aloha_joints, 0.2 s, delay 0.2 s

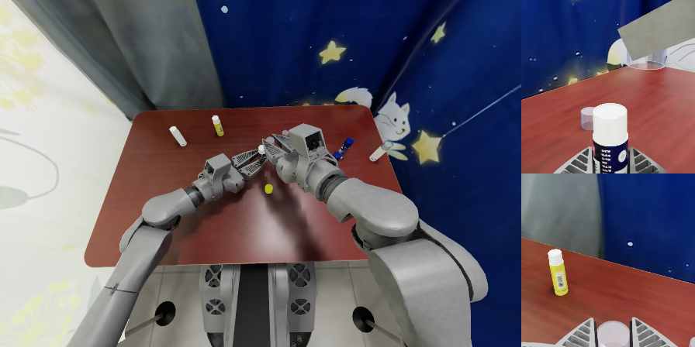R joints -79 -11 -10 -132 1 -58 19, 431 -57 146, 77 42 -47, 48 -88 0, 24. L joints 73 10 12 -86 0 3 -37, 441 -32 51, 64 -72 -26, -75 -66 0, 24. Base. Camera 128 -35 563, 43 2 -90, -1 -100 -2
[1.267, 0.176, 0.209, -1.493, -0.004, 0.053, -0.643, 0.20, -1.383, -0.195, -0.170, -2.305, 0.015, -1.009, 0.326, 0.20, 0.000, 0.000, 0.000]

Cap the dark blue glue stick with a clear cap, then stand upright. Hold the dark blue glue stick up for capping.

[1.259, 0.161, 0.224, -1.482, 0.006, 0.053, -0.629, 0.00, -1.366, -0.185, -0.185, -2.283, 0.011, -1.008, 0.316, 0.00, 0.000, 0.000, 0.000]
